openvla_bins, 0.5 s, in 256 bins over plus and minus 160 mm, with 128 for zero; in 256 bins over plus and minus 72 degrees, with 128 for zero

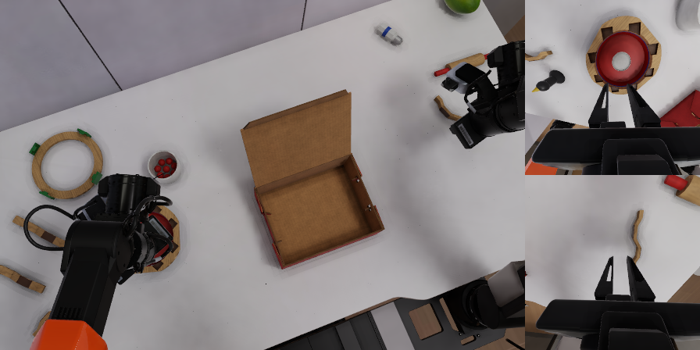R 370 -92 833, -12 4 99, 81 -57 12, 22. L -203 129 763, -10 18 98, 73 -65 20, 30. Camera 843, 0 -26 -97

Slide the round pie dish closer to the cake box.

156 119 136 127 125 126 58 100 140 126 123 135 116 81
